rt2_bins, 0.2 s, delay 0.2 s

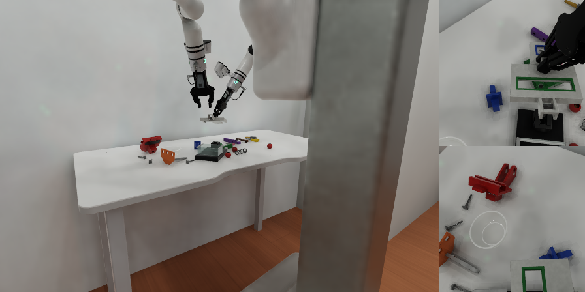R 410 -23 158, 19 50 -85, 61 -74 -29, 12. L 322 90 218, 27 -34 -90, -72 -69 4, 35. Camera -428 576 273, 78 -58 -24, -60 -80 0

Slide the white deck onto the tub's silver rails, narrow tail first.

0 129 129 127 129 128 130 255 129 127 128 128 128 127 115
